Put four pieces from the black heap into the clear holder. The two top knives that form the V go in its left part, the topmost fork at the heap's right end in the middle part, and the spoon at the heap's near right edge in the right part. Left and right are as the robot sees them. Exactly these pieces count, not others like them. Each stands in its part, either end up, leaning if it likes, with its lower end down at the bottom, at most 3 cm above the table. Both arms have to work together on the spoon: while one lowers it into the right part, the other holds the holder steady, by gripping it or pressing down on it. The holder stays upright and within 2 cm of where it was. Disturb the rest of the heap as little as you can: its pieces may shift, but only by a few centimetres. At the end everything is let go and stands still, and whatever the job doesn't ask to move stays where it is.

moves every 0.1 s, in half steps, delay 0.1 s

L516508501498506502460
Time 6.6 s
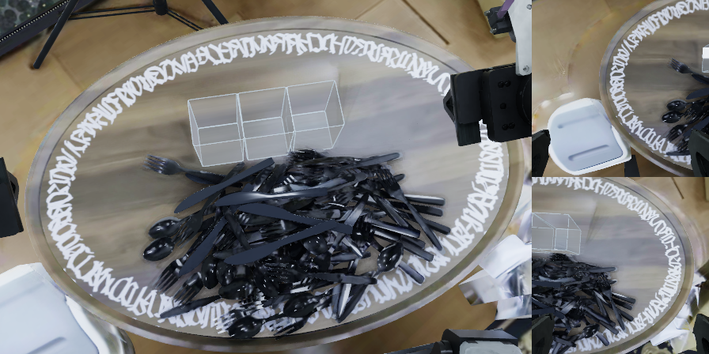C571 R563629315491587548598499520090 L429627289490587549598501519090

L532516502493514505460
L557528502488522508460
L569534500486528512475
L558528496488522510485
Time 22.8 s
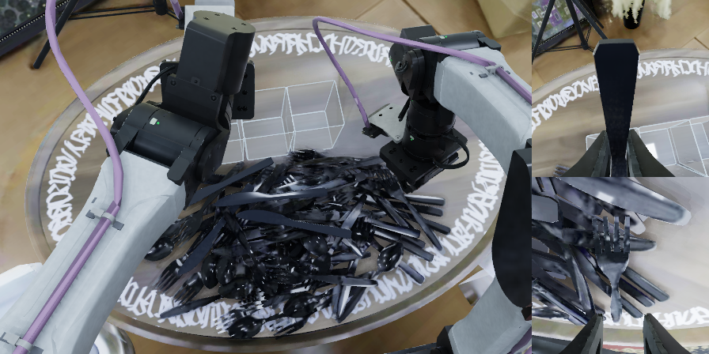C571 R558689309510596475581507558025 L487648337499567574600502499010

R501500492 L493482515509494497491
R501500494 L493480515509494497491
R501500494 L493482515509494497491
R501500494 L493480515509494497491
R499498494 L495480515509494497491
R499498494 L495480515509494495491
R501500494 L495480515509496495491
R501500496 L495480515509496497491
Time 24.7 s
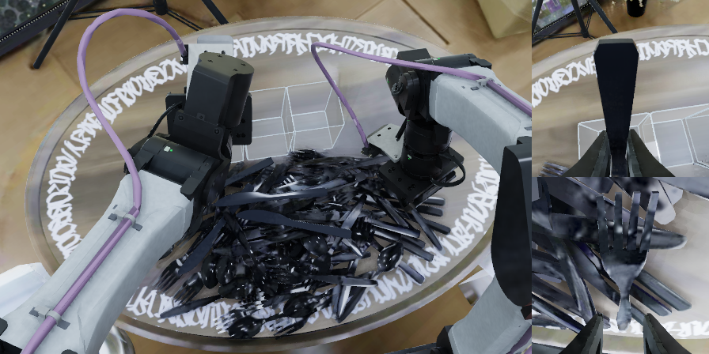C571 R559696304511595471581508558025 L486665335498568573600503500010

R496516511506502501500 L505514519513496494491
R499516508506502501500 L503520517511496496491
R499514506506502501500 L504524513509498497491
R499512506 L502518513509498497491
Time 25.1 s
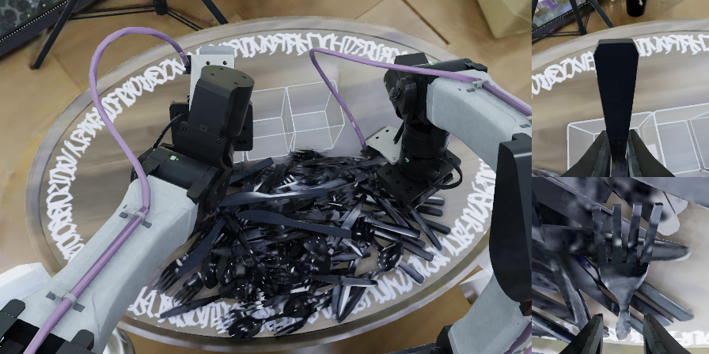C571 R558697304511595472581508558025 L486669336498567574600502501010

R499510508 L502508513511498498491
R499510508 L502504513511498496491
R499510508 L502504513509498497491
R499510508 L502508511509498497491
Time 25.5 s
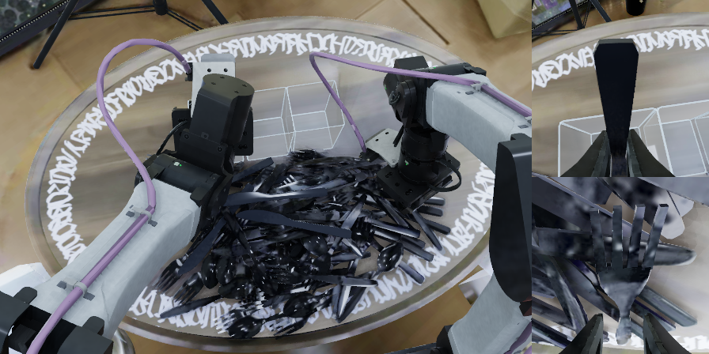C571 R558699304511596472581508559025 L486674336498567575600502501010

R499510506 L502510511507498497491
R499508506 L501506508506498499491
R499506506 L501500508506498499491
R499504508 L501494508507498497491
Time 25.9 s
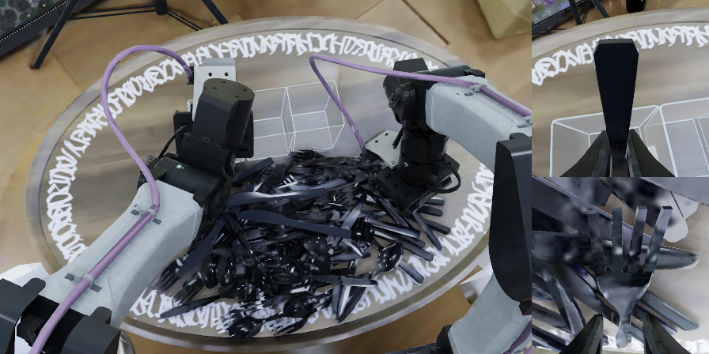C571 R559700304511596473581508559025 L486676336498566575600502501010

R499504508 L501494508507498497491
R499504506 L501494508506498499491
R499504506 L501494506506498499491
R499504504 L501496506504498499491
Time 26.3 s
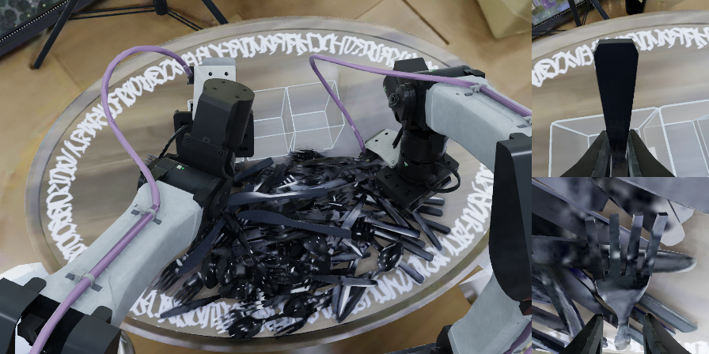C571 R558700304511596473581507559025 L486676336499566575600501501010

R499502504 L499496506
R499502504 L499496506
R499502504 L499496506
R499502504 L499496506
R499502504 L501496506
R499502504 L501496506
L499496504
L499496504
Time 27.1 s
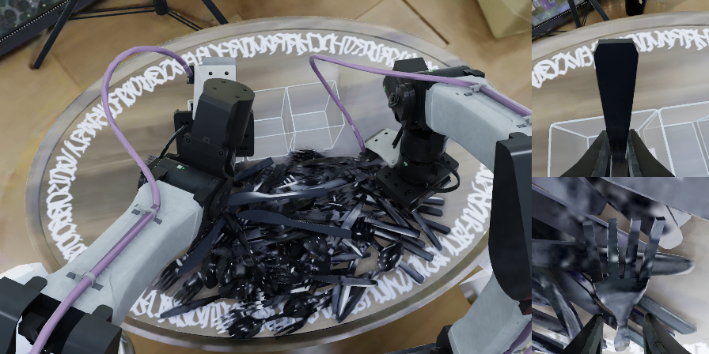C571 R558700304510596474581507559025 L487676337499565576600501501010

L499494504
L499494504
L499496504
L499496504
L499496504
L499496504
L499496504
L500496502
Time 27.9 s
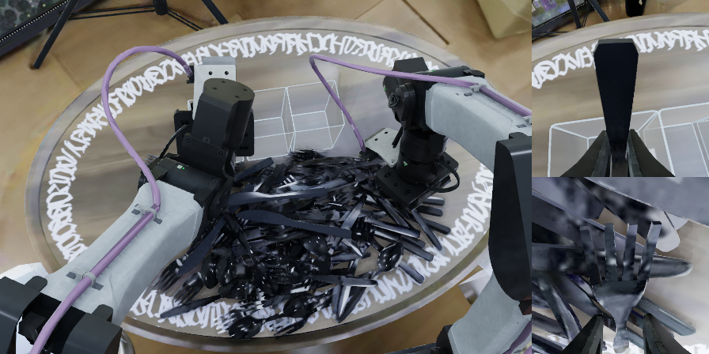C571 R558700305510596474581507558025 L487676337499565576600501501010

hold
hold
hold
hold
R500500500500500500475 L500500500502500500517
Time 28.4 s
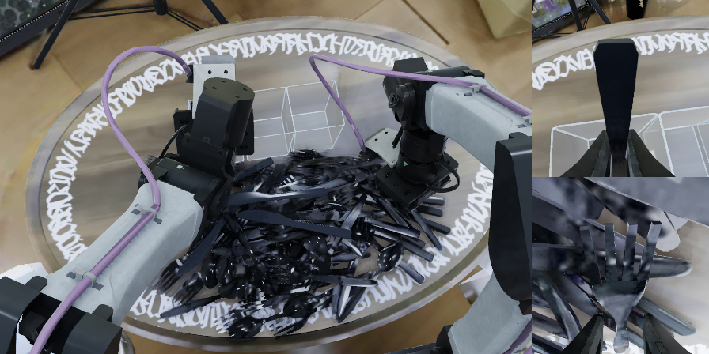C571 R558700305510596474581507558025 L486675337498564576600501502010

R500500500500500500475 L500500500502500500517
R500500500500500500488 L500500500500500500514
R500500500500500500488
R500500500500500500488
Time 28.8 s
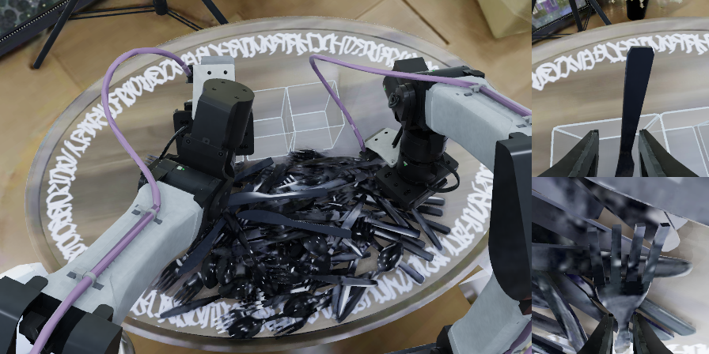C571 R558700305510596474581507558012 L486676337498564577600501502025

hold
hold
hold
L501486492
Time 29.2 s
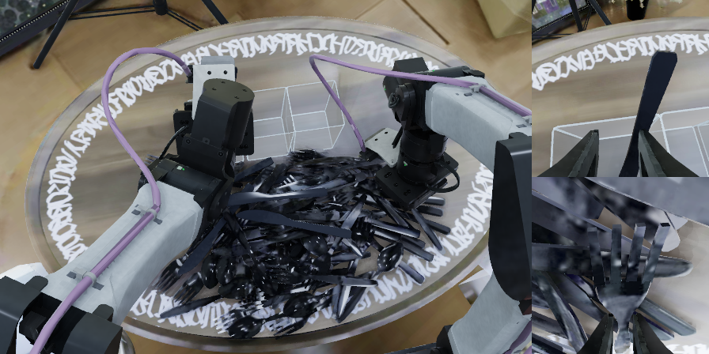C571 R558700305510596474581507558012 L486676337498564577600501502025

L501474484
R500484500502502500490 L502448468
R500468500 L502418456
R500438500508504503490 L495396436500508500500
R497408504513504506490 L487394423495514503500
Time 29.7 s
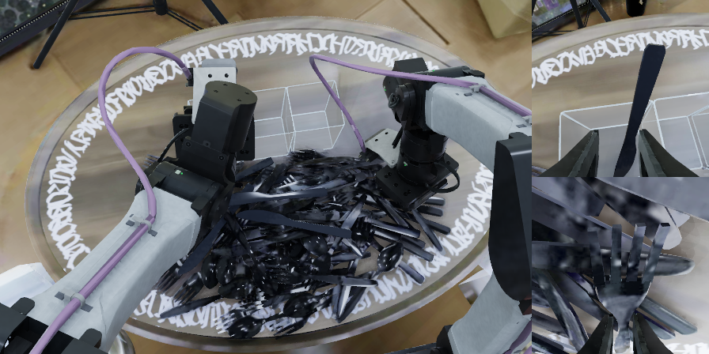C571 R558700304511596473581507558012 L487671333498565576600501501025

R487386514523506508490 L479426421488522508500
R478384519525508510490 L481458426482528511500
R473390516525510510490 L482484432478534512500
R479424504515508509490 L484496451480528511500
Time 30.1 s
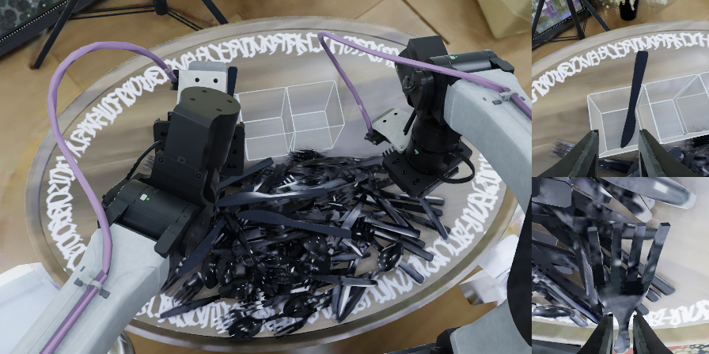C571 R557686307507598484583503556012 L484658323503567574600503493025

R470428507518508511490 L484496453482530509500
R461422513522510512490 L487494449482534509500
R455412523528510513490 L483488446482536509500
R448402529536512516490 L481488444482538509500
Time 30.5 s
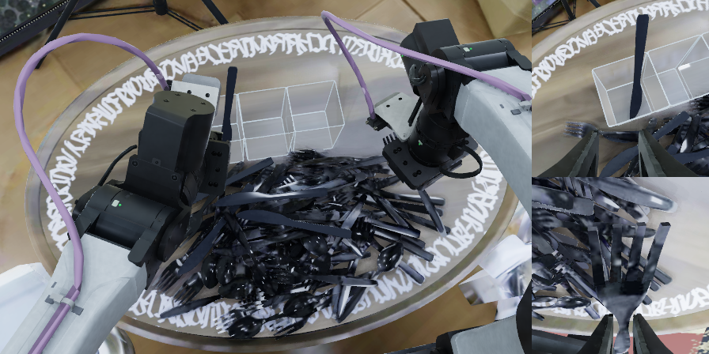C571 R554677308503600492585502553012 L481659317508574567598506482025

R446402529538514517490 L482490442480542509500
R451412526534512516490 L487490447482540509500
R446414531536514516490 L487488447482542509500
R443416537538514517490 L487488445483544507500
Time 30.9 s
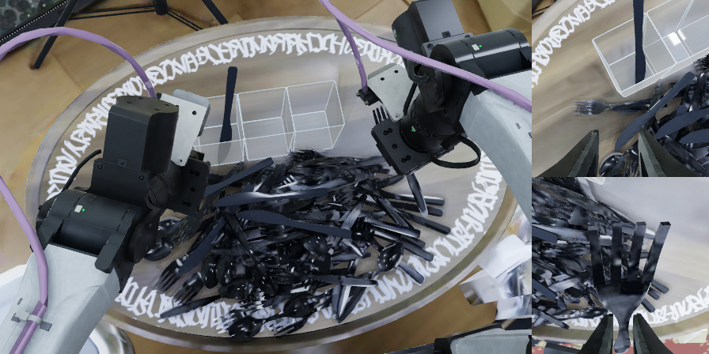C571 R547665313497600507588499548012 L476660310512581557594509467025

R445424535536514516490 L487486449485540505500
R439424544542514517490 L485488447485542505500
R434422551546516518490 L488488443483546507500
R438428552544514518490 L489488447485542505500
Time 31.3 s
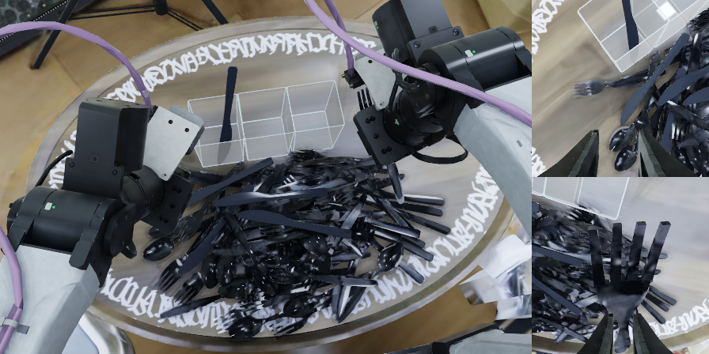C571 R540659315493598517590499544012 L473661305516587548588509454025

R432430561548516519490 L489488445485542505500
R431432567551518519490 L488494441483544505500
R432434565550518517490 L489492445483540503500
R427442570549518519490 L489492447483540503500
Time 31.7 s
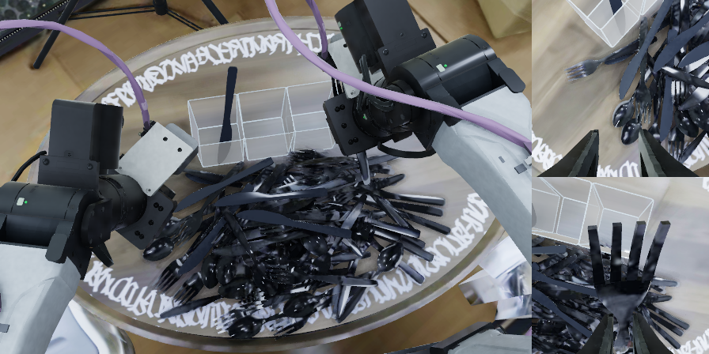C571 R529654320489594533592498539012 L468661298519592535578508438025

R424450574549518519490 L489494445481540503500
R419456577549518519490 L489498445479540502500
R422468576546518518490 L489502447479538502500
R431474569542518517490 L495500450482534501500
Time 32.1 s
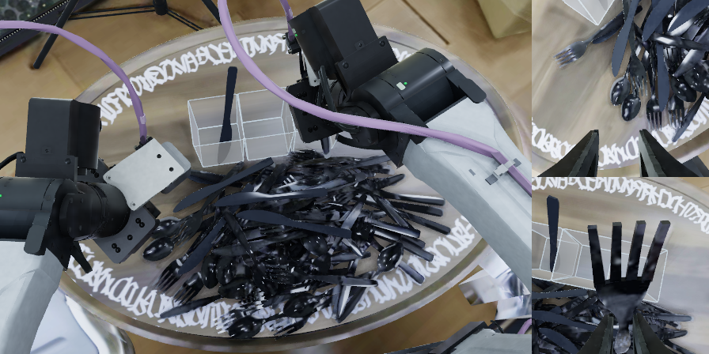C571 R517651327486586549594497533012 L464662293519595525567506426025

R442472563538516517490 L498498455484530499500
R454466553534512514490 L500494464488524498500
R461464546530510513490 L503494470490518496500
R466466541526510513490 L504494476491514494500
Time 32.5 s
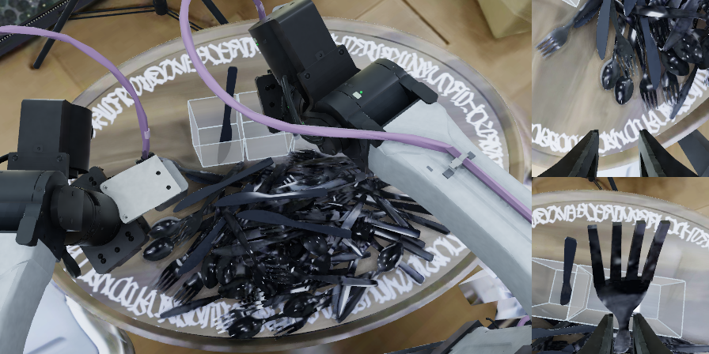C571 R510652333485580558596497528012 L462662288519597517558503418025

R467470535525508510490 L506492479493512495500
R470470533523508510490 L505492481493510495500
R472470530523506510490 L505490481493510495500
R472468530523506510490 L505490483495508493500
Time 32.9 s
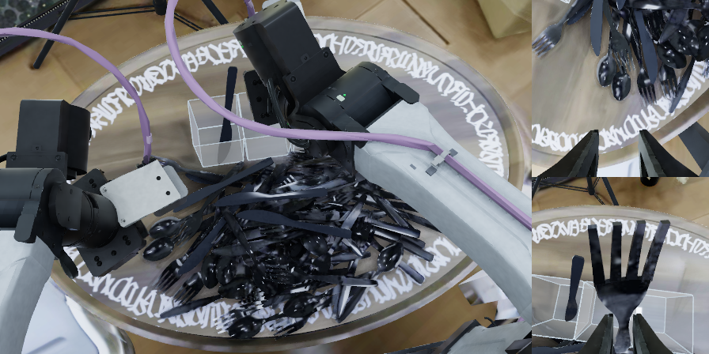C571 R507652335485577562597497526012 L462663287519597515554502416025

R473468528521506510490 L507492485495506493500
R473472526521506510490 L507492485495504493500
R478472522519504509490 L509492485495504493500
R484468522517504509490 L509492485495504493500
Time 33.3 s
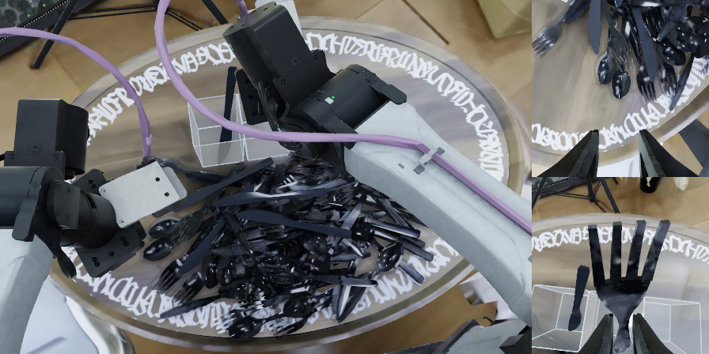C571 R504652337485575565597497525012 L461663287518597514553502415025

R488468520515504507490 L508492487495504493500
R489470518515504507490 L508492487495504493500
R489470518515504507490 L508492489497502493500
R487468516515502507490 L508492491497502493500
